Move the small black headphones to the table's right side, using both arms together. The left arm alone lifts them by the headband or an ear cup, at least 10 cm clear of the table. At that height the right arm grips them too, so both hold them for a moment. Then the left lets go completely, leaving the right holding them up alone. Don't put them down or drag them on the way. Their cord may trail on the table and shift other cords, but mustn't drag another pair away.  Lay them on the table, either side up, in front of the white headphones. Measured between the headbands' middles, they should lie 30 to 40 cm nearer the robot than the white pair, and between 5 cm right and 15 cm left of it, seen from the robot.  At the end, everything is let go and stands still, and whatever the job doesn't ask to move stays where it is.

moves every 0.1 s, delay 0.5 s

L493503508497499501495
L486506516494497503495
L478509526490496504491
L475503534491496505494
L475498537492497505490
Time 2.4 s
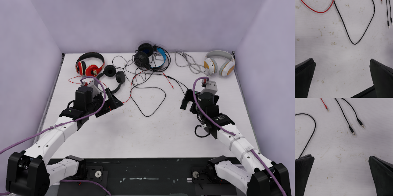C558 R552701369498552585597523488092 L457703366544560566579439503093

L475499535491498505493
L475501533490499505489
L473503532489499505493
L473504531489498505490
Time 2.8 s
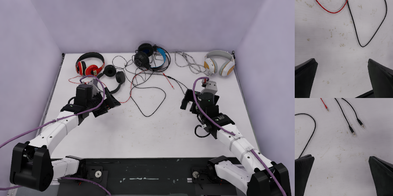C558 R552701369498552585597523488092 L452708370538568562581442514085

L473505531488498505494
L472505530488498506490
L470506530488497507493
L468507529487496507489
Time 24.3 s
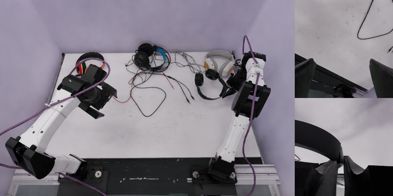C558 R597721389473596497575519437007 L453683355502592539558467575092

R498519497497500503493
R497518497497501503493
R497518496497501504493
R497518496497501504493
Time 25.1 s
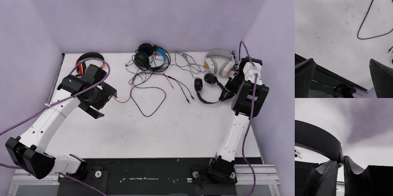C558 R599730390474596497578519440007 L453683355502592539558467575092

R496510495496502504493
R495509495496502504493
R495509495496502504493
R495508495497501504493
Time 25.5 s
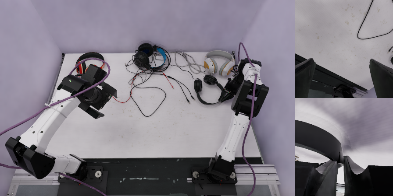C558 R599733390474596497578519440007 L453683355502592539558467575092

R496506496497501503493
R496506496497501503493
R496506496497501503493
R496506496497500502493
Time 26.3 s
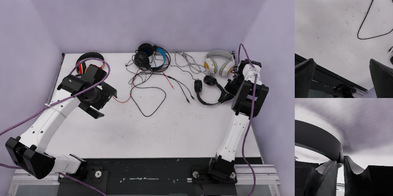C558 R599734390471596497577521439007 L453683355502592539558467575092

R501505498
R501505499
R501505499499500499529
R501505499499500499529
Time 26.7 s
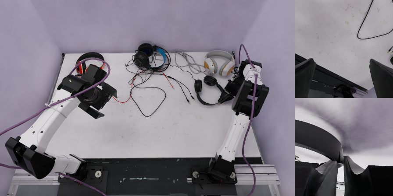C558 R599734389470595496576522438007 L453683355502592539558467575092

R501504499499500499525
R502502500
R503502500
R503502500
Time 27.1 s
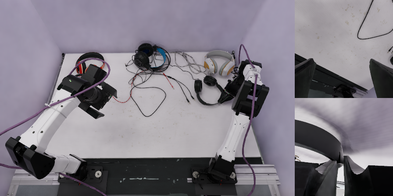C558 R598734389469595496576522438009 L453683355502592539558467575092

R503502500
R506492500
R509482500
R512469499501500497507
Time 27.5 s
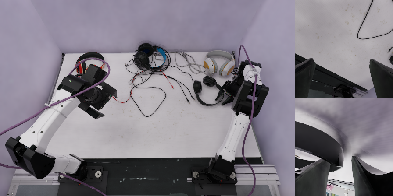C558 R598734389468595495575522438034 L453683355502592539558467575092

R512457499503500497507
R507447493506501496534
R505442487509501495530
R502438484512502494540
R501434487515502493522
R503446497515501494515
R503462503512501496500
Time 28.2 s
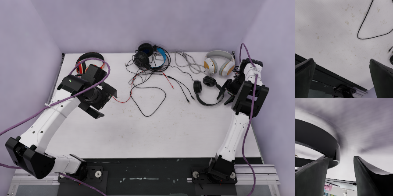C558 R601731388472596493576518437050 L453683355502592539558467575092

R502477504508501498500
R500484503506501499500
R500483502505501499500
R500482503506500499500
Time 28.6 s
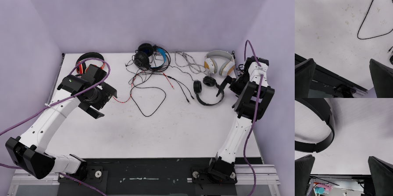C558 R601719382477597499576517438091 L453683355502592539558467575092

R500481503506500499500
R500482503505500499500
R500486503504500500500
R499493502
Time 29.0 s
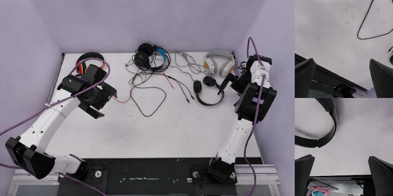C558 R601718383478598500576518438091 L453683355502592539558467575092

R499498502
hold
hold
hold
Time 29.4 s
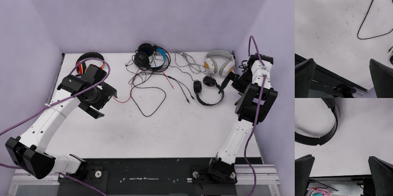C558 R602714383479598504576518438091 L453683355502592539558467575092

R499503500
R499503499
R500503500
R500504500
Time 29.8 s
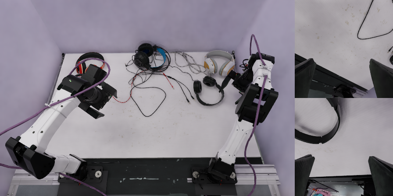C558 R602713384479598506576520438091 L453683355502592539558467575092

R500504500
R500504500
R500504500
R500504500
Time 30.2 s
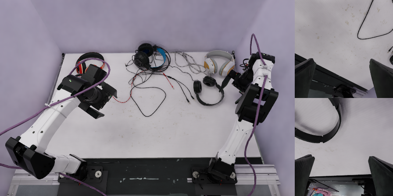C558 R601712384479598506576520438091 L453683355502592539558467575092

R500504500
R500504500
R500503500
hold
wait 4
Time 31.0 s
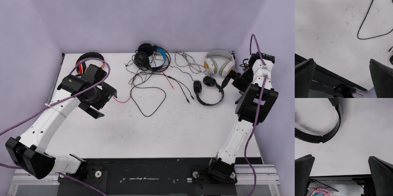C558 R601713384479598505576520439091 L453683355502592539558467575092

hold
hold
hold
hold
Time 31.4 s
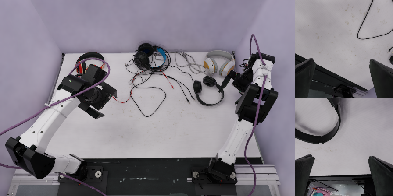C558 R601713384478598505576520438091 L453683355502592539558467575092

hold
hold
hold
hold
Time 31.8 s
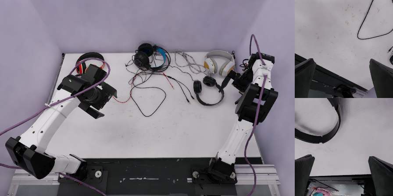C558 R601713384478598505576520438091 L453683355502592539558467575092

hold
hold
hold
hold
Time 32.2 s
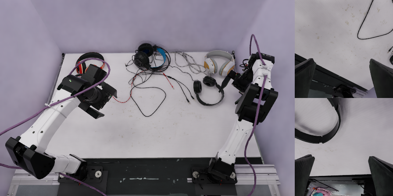C558 R601713384478598505576520438091 L453683355502592539558467575092

done
